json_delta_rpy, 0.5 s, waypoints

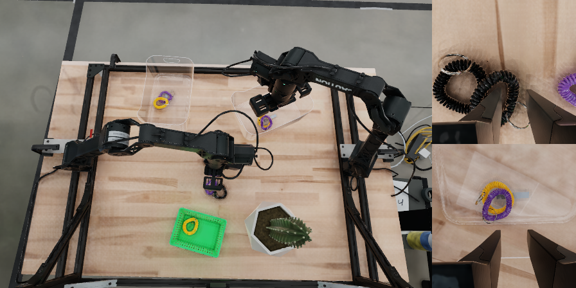R 173 -182 129, -2 -3 -100, 44 -90 1, 21. L -4 18 24, 0 3 -100, -100 9 0, 19. Camera -214 21 981, 29 -1 -96, 1 -100 1

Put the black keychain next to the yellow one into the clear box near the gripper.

{"right": {"position": {"x": 0.0, "y": 0.0, "z": 0.1}, "rotation": {"roll": 0.1, "pitch": 0.0, "yaw": 0.0}, "grip": 0.27}, "left": {"position": {"x": -0.2, "y": -0.8, "z": 0.3}, "rotation": {"roll": -0.2, "pitch": 0.0, "yaw": 0.0}, "grip": 0.00}}
